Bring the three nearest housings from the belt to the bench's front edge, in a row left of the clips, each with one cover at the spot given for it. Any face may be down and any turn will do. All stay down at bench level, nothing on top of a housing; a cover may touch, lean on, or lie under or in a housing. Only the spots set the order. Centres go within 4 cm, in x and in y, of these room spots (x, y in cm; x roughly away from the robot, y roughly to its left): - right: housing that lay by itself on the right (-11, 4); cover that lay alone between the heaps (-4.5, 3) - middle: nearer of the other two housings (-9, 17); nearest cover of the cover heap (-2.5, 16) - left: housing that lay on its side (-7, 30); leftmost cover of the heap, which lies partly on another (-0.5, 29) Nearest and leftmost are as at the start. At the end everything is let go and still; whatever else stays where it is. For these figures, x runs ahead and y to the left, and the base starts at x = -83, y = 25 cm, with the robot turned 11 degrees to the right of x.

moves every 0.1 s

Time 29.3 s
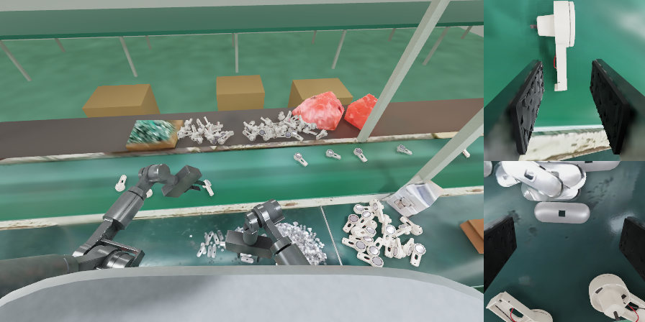C549 R504728315500600500598500480070e554651256 L449722398547580538574441533031e403644291 E500548

R497522504 L512520506500497499500
R497524503500502500500e508501512 L516526508500496500500
R498518502e510502512 L514522506
R501512501 L511515505e500488516
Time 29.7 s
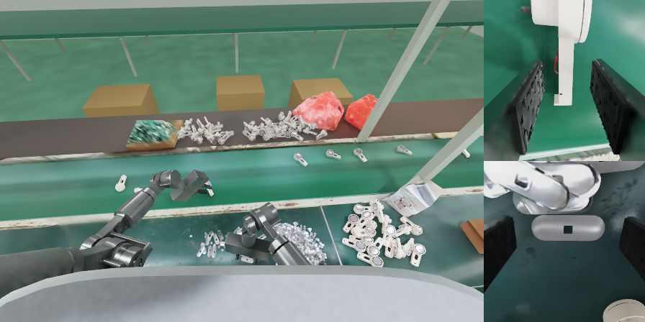C549 R503736317500600499597500478070e555651260 L455731400546580540572441536031e407641295 E500548

R501508500 L507509505e497489515
R500505500 L503506504
R500503500e505501505 L502503502
Re505501505
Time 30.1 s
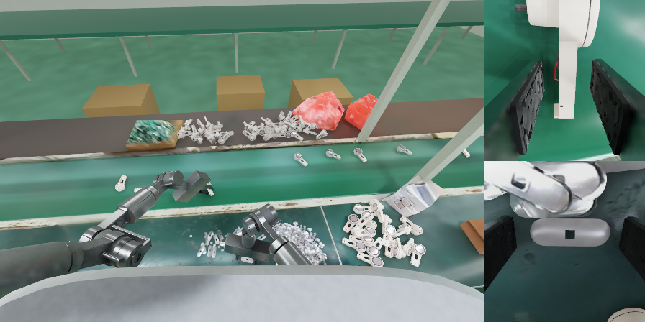C549 R502738317499600500597501478070e556651261 L456734402545580540572441536031e407638298 E500548

hold
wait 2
R500501500
R500502500
R499501500500500500478 L500500500500500500476
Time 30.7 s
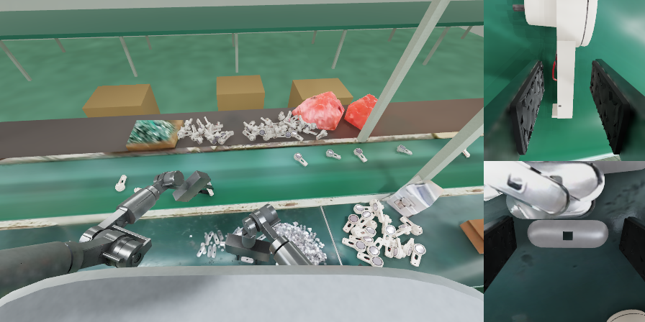C549 R503738317500600499597500478063e557651261 L456734402545580540572441536022e407638298 E500548

R500500500500500500478 L500500500500500500476
R500500500500500500492 L500501500500500500494
hold
hold
